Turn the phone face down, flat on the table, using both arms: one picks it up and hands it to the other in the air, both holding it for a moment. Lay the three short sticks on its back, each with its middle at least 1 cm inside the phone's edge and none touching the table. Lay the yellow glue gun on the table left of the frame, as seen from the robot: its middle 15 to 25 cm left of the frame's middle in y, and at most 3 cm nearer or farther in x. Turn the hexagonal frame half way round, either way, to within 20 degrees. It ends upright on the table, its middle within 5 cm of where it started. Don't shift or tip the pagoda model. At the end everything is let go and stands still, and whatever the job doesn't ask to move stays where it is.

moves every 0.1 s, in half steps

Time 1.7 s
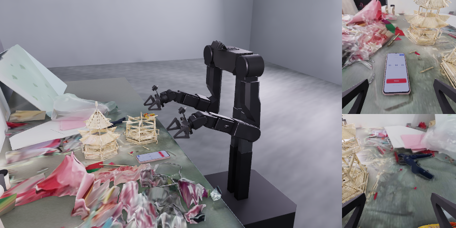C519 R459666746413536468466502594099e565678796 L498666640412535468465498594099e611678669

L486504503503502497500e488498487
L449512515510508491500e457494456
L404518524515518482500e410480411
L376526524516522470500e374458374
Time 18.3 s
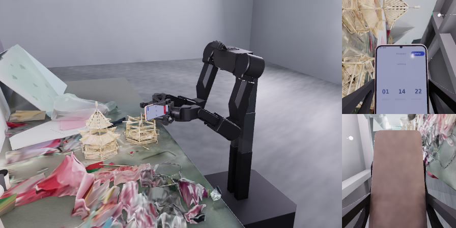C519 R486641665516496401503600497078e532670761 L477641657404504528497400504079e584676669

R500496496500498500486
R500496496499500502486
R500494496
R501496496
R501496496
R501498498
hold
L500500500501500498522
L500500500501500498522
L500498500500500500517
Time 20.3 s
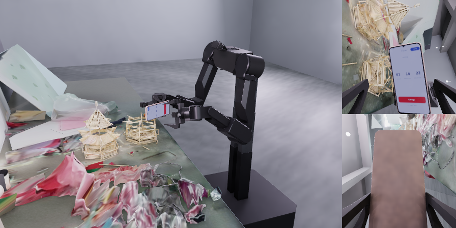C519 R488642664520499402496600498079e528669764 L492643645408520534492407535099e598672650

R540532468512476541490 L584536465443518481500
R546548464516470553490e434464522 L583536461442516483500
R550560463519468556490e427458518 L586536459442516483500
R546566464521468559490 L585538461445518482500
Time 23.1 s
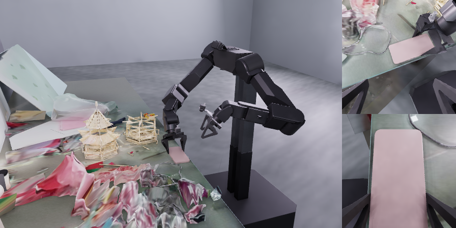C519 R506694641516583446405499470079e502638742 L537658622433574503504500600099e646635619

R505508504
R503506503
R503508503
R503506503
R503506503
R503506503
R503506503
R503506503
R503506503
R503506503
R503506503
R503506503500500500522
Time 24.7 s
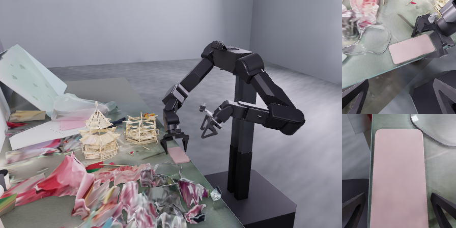C519 R507694641516583446405499470099e502638742 L537658622433574503504500600099e646635619

R501504503
R501504503
R500476504
R498448506
R474404524507504503493
R438370545515510506493
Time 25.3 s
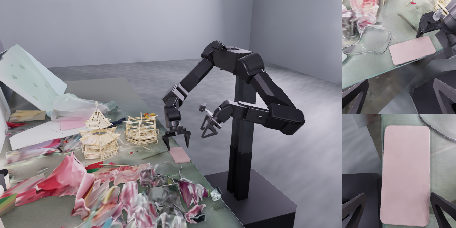C519 R508687646517589457404505471094e500637745 L537658622433574503504500600099e646635619

R404354562515512512487
R396358572516512515492
R400380584518512513487
R401390589521514512492e437404560
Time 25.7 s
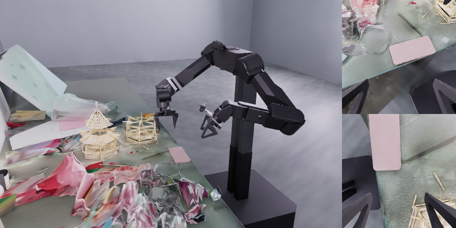C519 R492667662511596474402505480077e490626754 L537658622433574503504500600099e646635619

R394414599521514512487e441400567
R382436614526512521492
R392468622524520511487
R396484623521524508492e469416582
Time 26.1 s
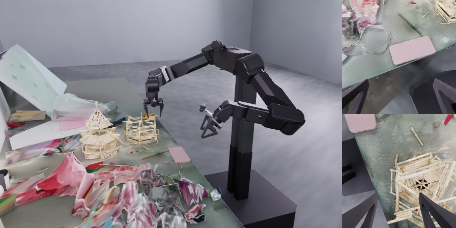C519 R474660684504600492400504491060e481610766 L537658622433574503504500600099e646635619

R401484615516524508488
R403482605515524510493
R441500561507516505500e492456533
R463516531502508505500e495466513
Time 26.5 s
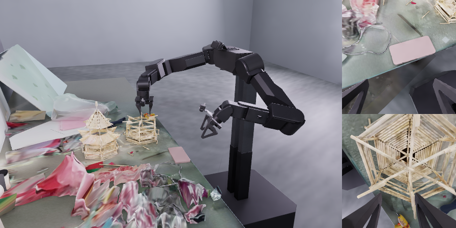C519 R461663701502600501400502503050e479602776 L537658622433574503504500600099e646635619

R479502511500502506500
R485486505
R485478501497502503500
R485478501497502503500
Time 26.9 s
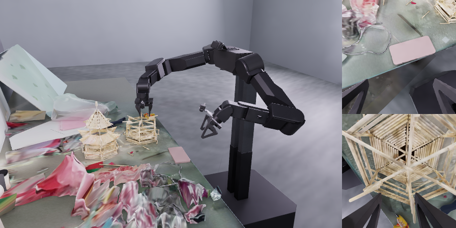C519 R461665702501600503400501503050e479601776 L537658622433574503504500600099e646635619

R485478499494502504500
R487480500
R493488502
R498492499
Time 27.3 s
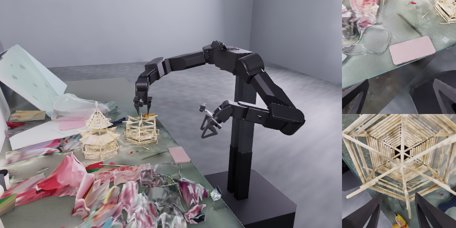C519 R459663702500600501400500505050e478600777 L537658622433574503504500600099e646635619

R501494498
R501496498
hold
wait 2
R490508498500482500486
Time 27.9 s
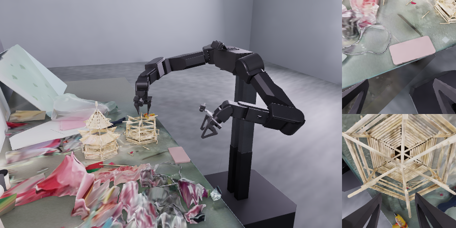C519 R459662702500600500400500500047e478600777 L537658622433574503504500600099e646635619

R478516496500464500486
R472530500504484501493
R487542495e500482466
R506550489e500484466
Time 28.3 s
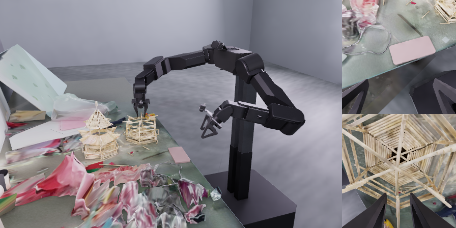C519 R456668702501600498401500490035e478598774 L537658622433574503504500600099e646635619

R506546496507496503500
R502534494
R506528496
R508528495e502496477
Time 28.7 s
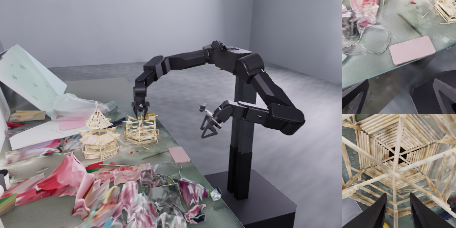C519 R455672702499600499401499490035e478597772 L537658622433574503504500600099e646635619

R511526493e501492475
R507514494
R502504490
R504504489502498501465
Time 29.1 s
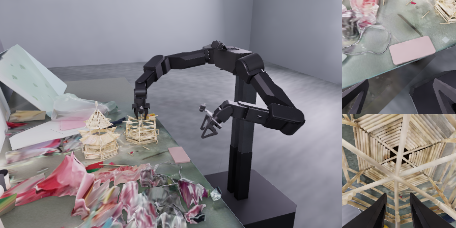C519 R455674703499600500401499489028e478596771 L537658622433574503504500600099e646635619

R506508489503498499465
R506506489503498499480
R505506491501500498495e501486481
R507496494500498500495e501478485
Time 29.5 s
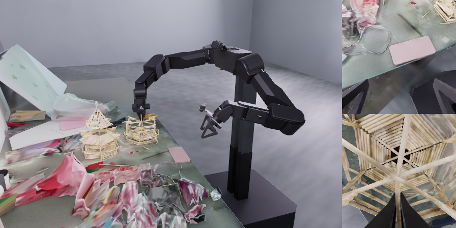C519 R456674702500600500401500490005e478595769 L537658622433574503504500600099e646635619

R503488499504498501495
R503478499
R501470496
R502474494
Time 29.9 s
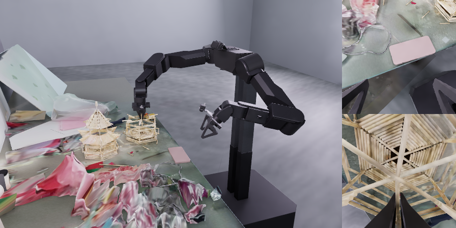C519 R456671702500600502401500489005e478593769 L537658622433574503504500600099e646635619

R501484496
R502494501
R500494500
R500494500
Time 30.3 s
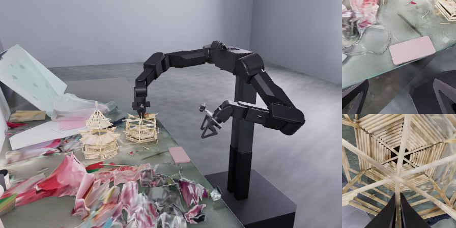C519 R456671702499600502401500489005e478592769 L537658622433574503504500600099e646635619

R500494500
R500494500
R498496499
R497498501
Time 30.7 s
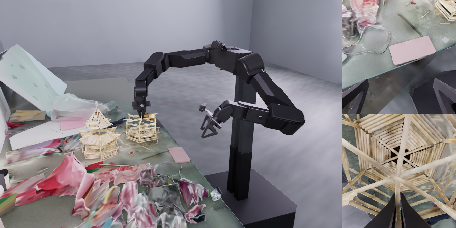C519 R456670701500600501401500489005e478591769 L537658622433574503504500600099e646635619

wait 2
R495500502500490500495
R490500503500480500495
R477500500501460503495
R467500496501440503495
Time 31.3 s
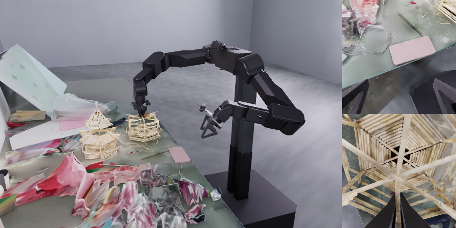C519 R455670703501600500407501463005e479590766 L537658622433574503504500600099e646635619

R467498481501426503495
R466496472499418502495
R468494465498418499495
R485490456496418494495
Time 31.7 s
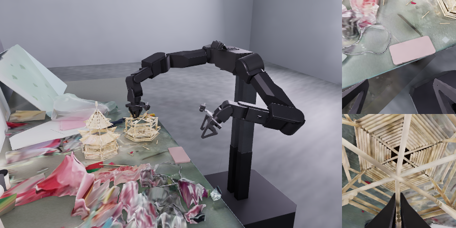C519 R447671700500600497442498418005e482588752 L537658622433574503504500600099e646635619

R497490456501400498495e534438415
R502492467511388506495e529448434
R514504475511398504495
R519516477507406498495
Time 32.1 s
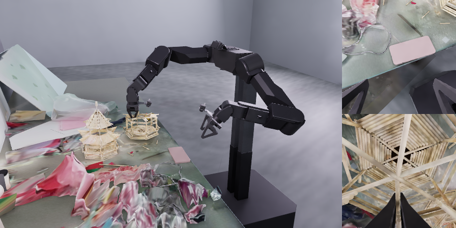C519 R446669692500600498514498401005e486579742 L537658622433574503504500600099e646635619

R518512481507406503495
R516500474503408503495e495504509
R524498475502408501495e491512518
R535508475496412492495
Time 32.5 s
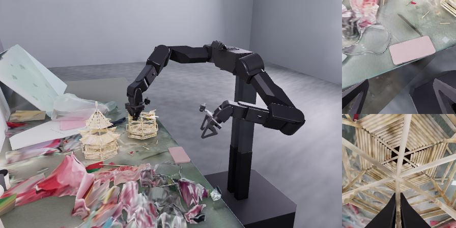C519 R449668686499600499576500435005e486578742 L537658622433574503504500600099e646635619

R527516495503410497495
R521512501503414499495
R513512505501424503495e489528519
R511512504501434503495e488534521
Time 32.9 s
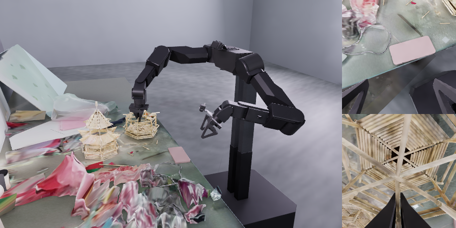C519 R455669686498600502600502496005e485580744 L537658622433574503504500600099e646635619

R516518497495462492495
R504522501498476499495
R498520499500490500495
R498524499e494540511
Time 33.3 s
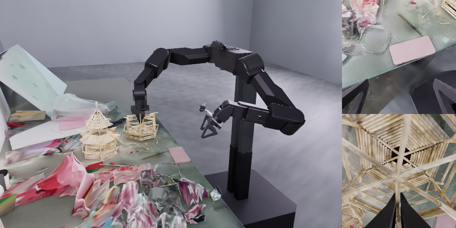C519 R455671687498600502599501512005e484583745 L537658622433574503504500600099e646635619

R501522498e493538512
R515518489492502493495
R497506501
R497504503
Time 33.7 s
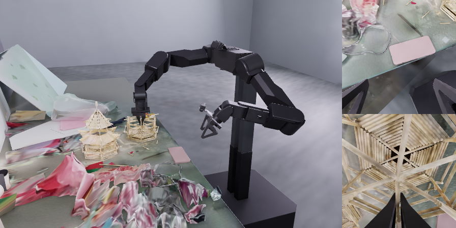C519 R457674686500600501599500512005e484587746 L537658622433574503504500600099e646635619

R497504503
R497504503
R497504503
hold
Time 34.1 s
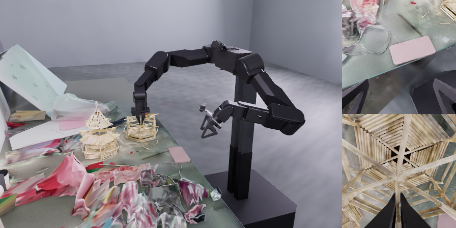C519 R456674686500600500599500512005e484587747 L537658622433574503504500600099e646635619

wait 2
R502502501500500500525
R502502501500500500525
R502502501501500498520
hold
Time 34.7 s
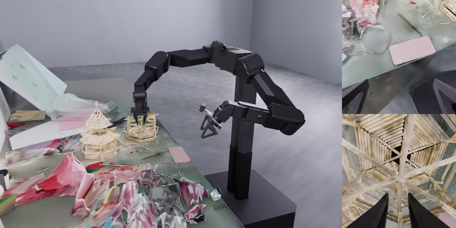C519 R456674686500600500599500512029e484588747 L537658622433574503504500600099e646635619

hold
hold
hold
R503472499
R502446501
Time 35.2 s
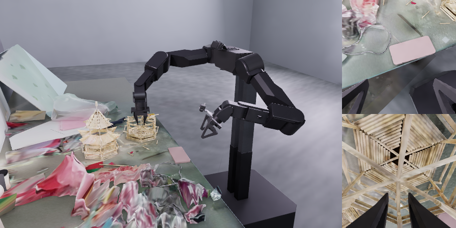C519 R457672687501600501599499512029e483586749 L537658622433574503504500600099e646635619

R505422527502524501500
R506414558504550500500
R523446588507564492506
R535476594511576489506
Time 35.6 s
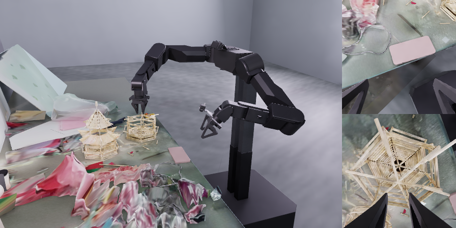C519 R456660699504600505594498465033e480577762 L537658622433574503504500600099e646635619

R546496594513576488508
R542498593511576489505
R532494591509580493507 L476512512499510497495
R525496593509582493505 L452522525497520497495
